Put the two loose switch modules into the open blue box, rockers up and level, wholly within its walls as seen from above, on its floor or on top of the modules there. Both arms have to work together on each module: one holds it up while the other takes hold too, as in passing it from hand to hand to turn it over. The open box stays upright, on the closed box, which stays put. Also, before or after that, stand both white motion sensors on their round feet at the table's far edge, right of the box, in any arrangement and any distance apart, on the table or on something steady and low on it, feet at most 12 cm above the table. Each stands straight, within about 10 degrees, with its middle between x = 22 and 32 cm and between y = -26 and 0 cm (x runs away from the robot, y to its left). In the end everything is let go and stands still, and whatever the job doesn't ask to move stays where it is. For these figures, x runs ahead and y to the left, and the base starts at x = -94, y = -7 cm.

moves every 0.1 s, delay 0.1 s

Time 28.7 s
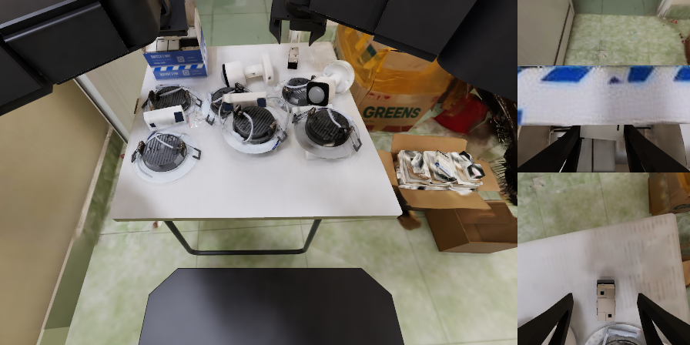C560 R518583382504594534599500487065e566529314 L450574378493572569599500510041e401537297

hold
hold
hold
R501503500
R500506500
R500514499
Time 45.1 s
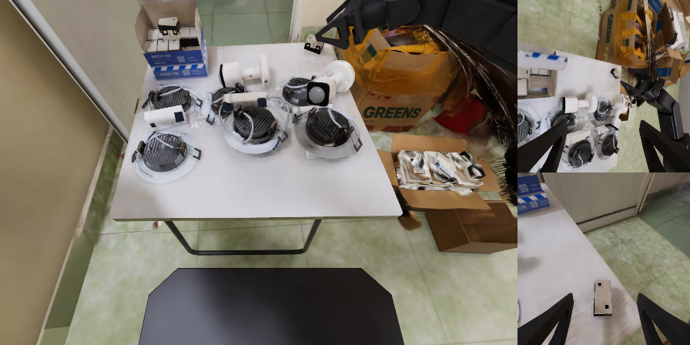C560 R534581390432561542549494587065e594532305 L467531365556570544575434510073e397529295

R468492503486498478500e455481521
R483490507487501477500e454480518
R496491510488504481500
R501493512489505480500
R511497511492506485500
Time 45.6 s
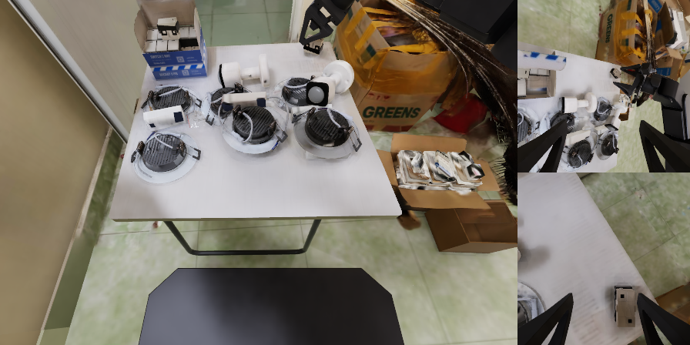C560 R526583389462591519546501589065e577526312 L467531365556570544575434510073e397529295

R519498511496506491500
R520495509499505496500
R515492509501505498500
R504489506
R503489505
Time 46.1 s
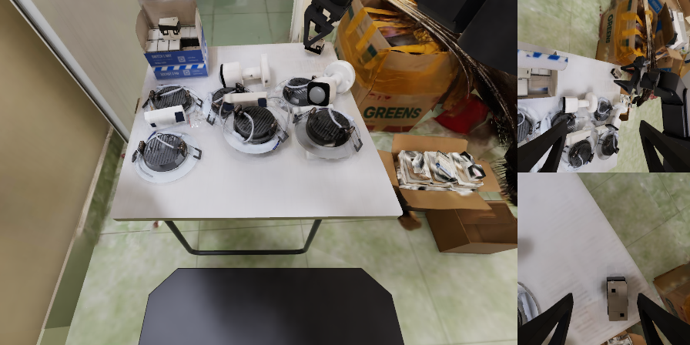C560 R529586390470594516550501587065e569524314 L467531365556570544575434510073e397529295

R502489505
R502489505
R502491504
R502496502
hold
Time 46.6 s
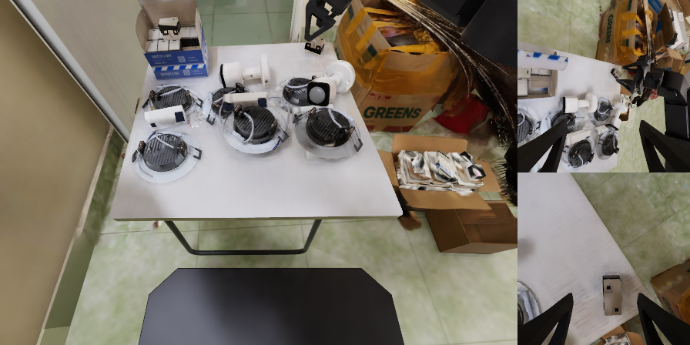C560 R529583391471594517550500586065e569522314 L467531365556570544575434510073e397529295

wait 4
R501502502501499504500
R502504503503499507500
R504513505505500509500
R503521502505498510500
R503530497501498506500
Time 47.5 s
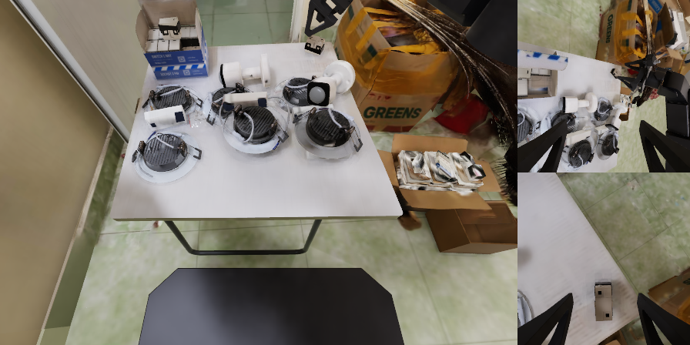C560 R529581395457587525548498588065e570523314 L467531365556570544575434510073e397529295

R503537495499499502500
R502529497
R497521496
R493513497
R493512495
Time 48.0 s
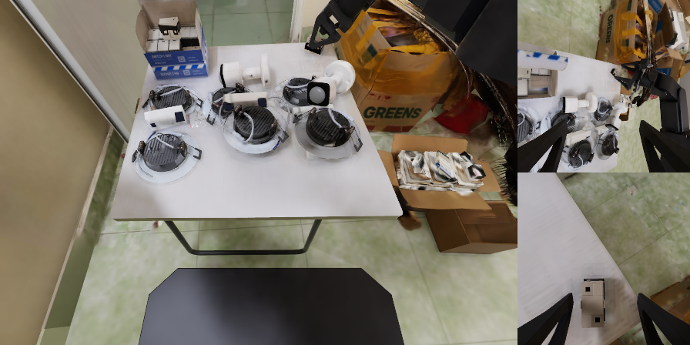C560 R532589395456586526549499587065e569527314 L467531365556570544575434510073e397529295

R495511495
R495511495
R495511494
R495511494
R495509495
R496504497
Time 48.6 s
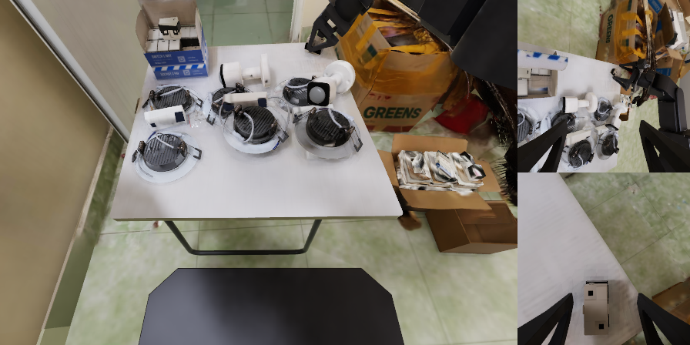C560 R532592394456586525549500587065e568527314 L467531365556570544575434510073e397529295

R497500499
R497500499
R498500500
hold
hold
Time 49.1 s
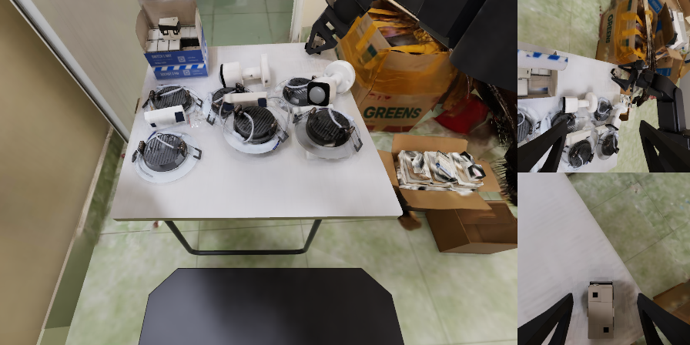C560 R531592393456586524547500588065e568528314 L467531365556570544575434510073e397529295

hold
R503500501
R502500501
hold
hold
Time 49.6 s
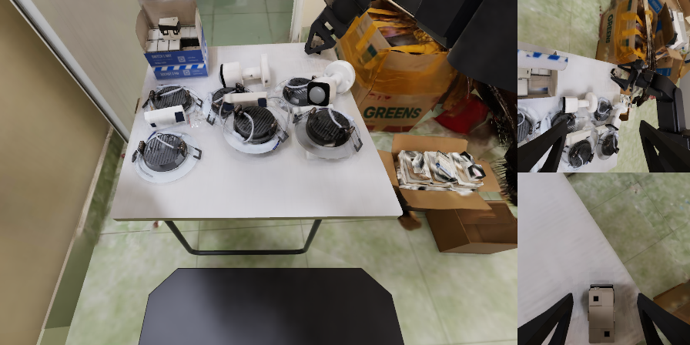C560 R531592394456586524548500588065e567528314 L467531365556570544575434510073e397529295

hold
hold
R501500500500501500460
R502500500500501500460
R497500498500499500460
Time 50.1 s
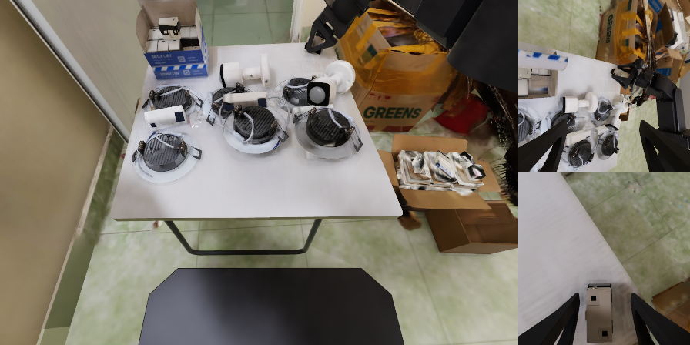C560 R530592394457587525548499588026e568528314 L467531365556570544575434510074e397529295

R499500499500499500469
R501500499500500500480
R501500501500501500480
R501500499500500500480
R508494500
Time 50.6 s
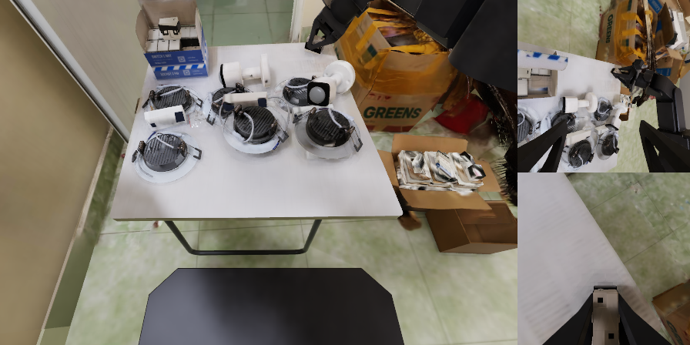C560 R530592394457587524548499588021e570528313 L467531365556570544575434510074e397529295

R514488499500502500490
R514473499501504504490 L501500500499500499500
R508460497503502508490 L501500501
R492456494506501515490 L520496503497501492500
R479454494509501522490 L540492506494503485500
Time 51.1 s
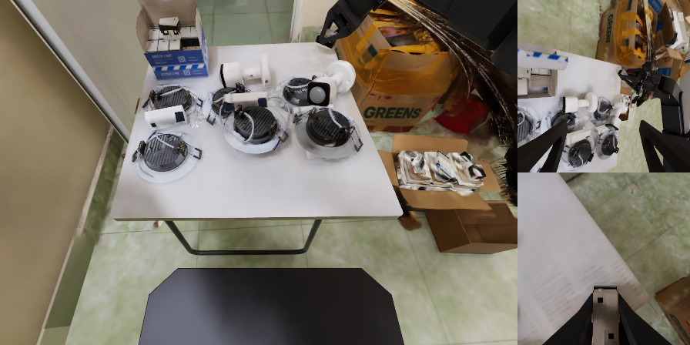C560 R536584393450582528555504584021e583528310 L468531366558569543573432512074e400530297

R472457490510500526490 L550488510491504478500
R473464488509501527490 L545491513487502474500
R476474485507501527490 L532491517486499473500
R477473485507501526490e520531485 L529491517487499474500
R468467485508501527490e511532489 L512495515490497482500
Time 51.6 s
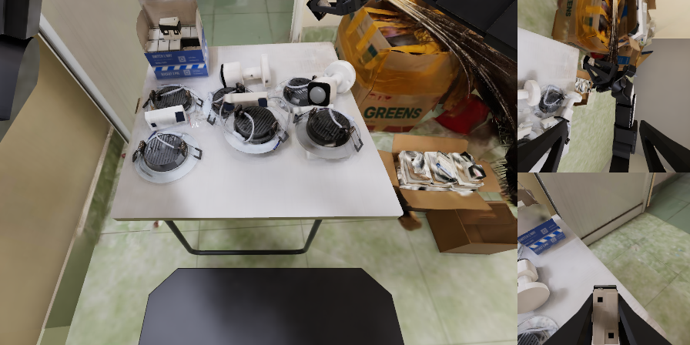C560 R525565389421545543554517582021e597535303 L489523371583546531540411522074e414538304

R457462484509499529490 L495498513493496488500
R460464482508499528490 L489500508496496494500
R469463487508501528490 L493503504498498497500
R465463484508500529490 L498505501
R458463483507499529490 L498504501
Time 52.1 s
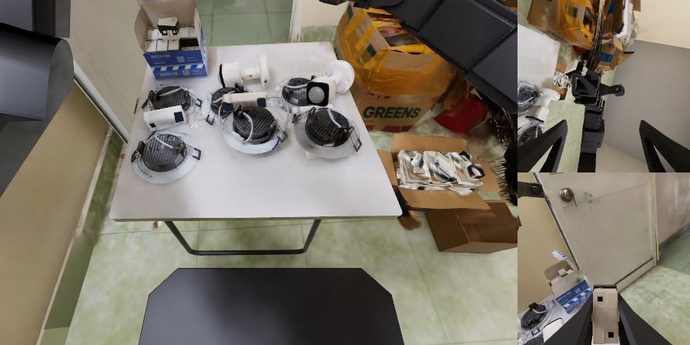C560 R513548385414494551548529583021e597549299 L489522374586539532531409528074e419542306

R454461480507498529490 L498503501
R457459481508499530490e463534504 L498504501
R466461484507500528490e462532503 L498504501
R474464487505501527490 L498503501
R493475495505503517490
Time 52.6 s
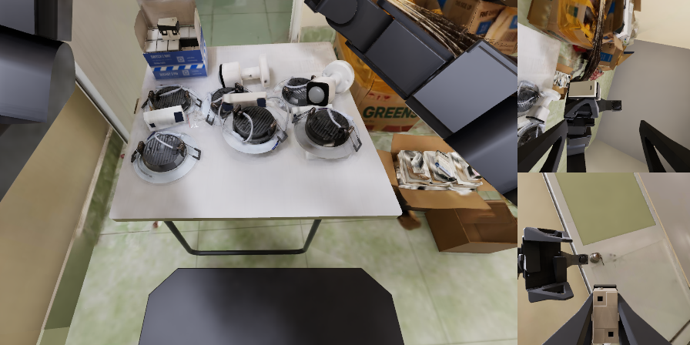C560 R497529378432446549531539587021e585562300 L488523374587539532530409529074e419543306

R508484501504504510490
R510493503502503505490
R504499502
hold
hold
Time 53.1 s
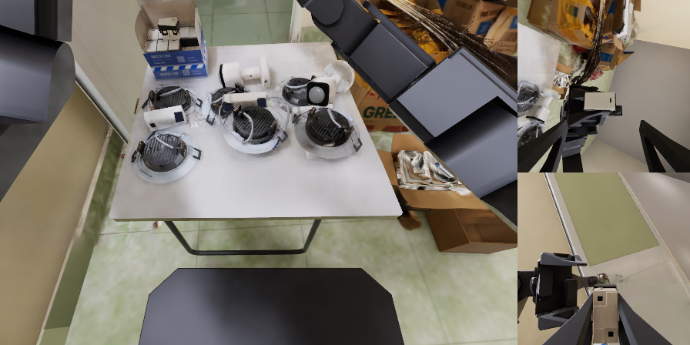C560 R498526378437440549530538587021e582565300 L488523374587539532530409529074e420543306

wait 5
L504502501
L508505502
L526510503499501500500
L542513502499503499500
L546512501499505499500
L535512502
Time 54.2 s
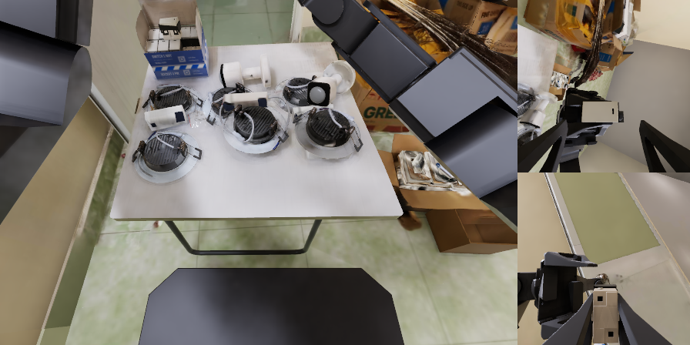C560 R498526378437439549531538587021e582565300 L500526376588537529529409528074e424545307

L509510507500498502500
L495510508500497502500
L496506504500498501460
L497505502499499501460
L500503501500499501460
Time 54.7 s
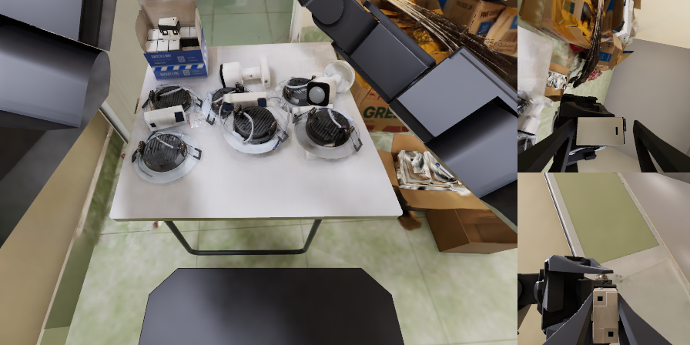C560 R499525378437439549531538587021e582565300 L500529378587538531529409530042e427546308

L500502501501499502460
L500501501501500501460
L500501501501500501460
hold
hold
